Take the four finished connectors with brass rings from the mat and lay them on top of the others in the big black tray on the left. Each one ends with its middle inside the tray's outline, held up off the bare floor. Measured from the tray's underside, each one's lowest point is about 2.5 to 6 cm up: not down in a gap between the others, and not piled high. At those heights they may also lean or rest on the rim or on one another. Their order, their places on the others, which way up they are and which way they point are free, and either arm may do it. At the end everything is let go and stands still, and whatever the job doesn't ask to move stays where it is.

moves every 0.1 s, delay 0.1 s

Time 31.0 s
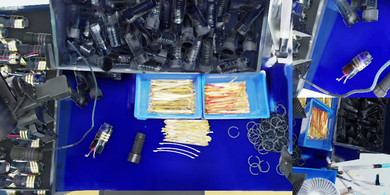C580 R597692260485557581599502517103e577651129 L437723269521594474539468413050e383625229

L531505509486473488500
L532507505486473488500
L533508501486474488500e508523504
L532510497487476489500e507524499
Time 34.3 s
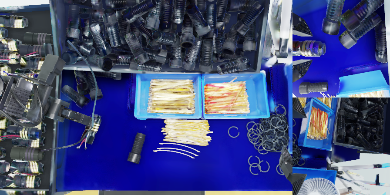C580 R597692260485557581599502517103e577651129 L458733274548587485581450470050e387637232

L508514493
L506511496
L505510496
L503506496500500500460
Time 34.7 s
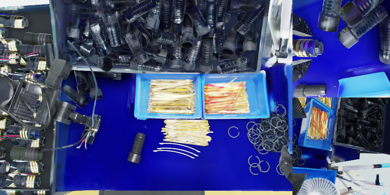C580 R597692260485557581599502517103e577651129 L460737273548586484581450470050e389639232

L501503496499499500460
L500502496499500501460
L499502497499500501464
L500502497499500500464
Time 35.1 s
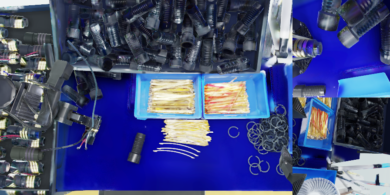C580 R597692260485557581599502517103e577651129 L461737273548587485581450471036e389640232

L500502497500501500464
L500502497
L500502497
L499502498
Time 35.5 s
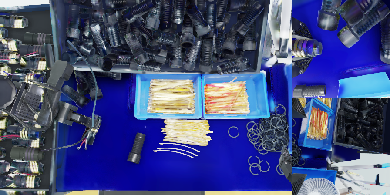C580 R597692260485557581599502517103e577651129 L461737272548587485581450470036e389640232

L499501498
L500501498499500500514
L500502498499500500507
L499501498499500500505
hold
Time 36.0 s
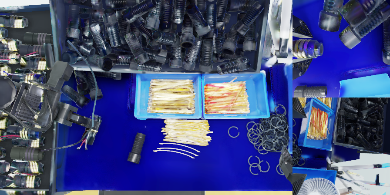C580 R597692260485557581599502517103e577651129 L461738272547587484581450470043e389640232

L501499501
L501499502
L502501501501500502500
L502502499502500504500
L503501498502501503500
L502502497501501502500
